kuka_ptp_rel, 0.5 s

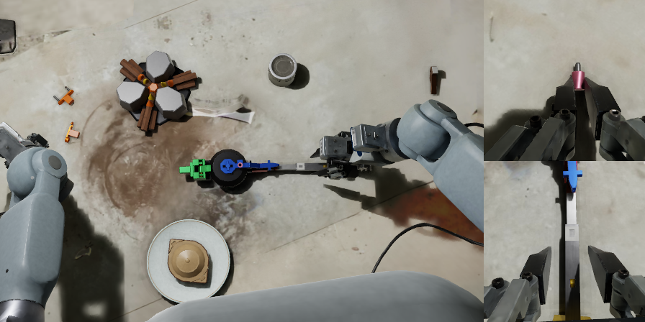R joints -57 48 -10 79 -7 -6 -51, 326 -166 50, 5 53 -85, 99 -10 0, 35. L joints 59 -66 -17 -64 -61 17 -39, 465 456 11, 43 38 -82, 66 -75 0, 10. Camera 117 19 1204, 20 -3 -98, -14 -99 0

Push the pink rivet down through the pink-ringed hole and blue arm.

R: GRIP(34.4)
L: PTP_REL {A1 2.00, A2 0.46, A3 -1.15, A4 -7.12, A5 -1.42, A6 2.79, A7 -4.68}
L: GRIP(0.0)
